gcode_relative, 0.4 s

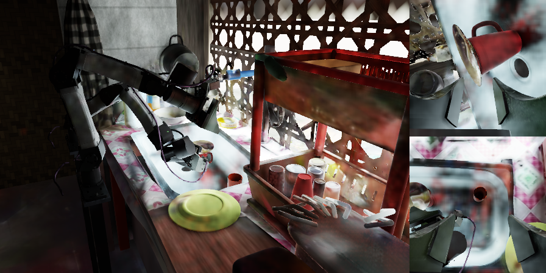R 395 -310 185, 86 -2 -51, -2 -100 0, 87. L 422 -86 -11, 85 39 -35, -36 -6 -93, 47. Camera -86 -1213 550, 42 83 -37, 89 -45 0

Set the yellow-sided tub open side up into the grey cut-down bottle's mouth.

T2 G91 G1 X0.4 Y0.1 Z0.1 A0.2 B-0.2 C0.1 S87.0
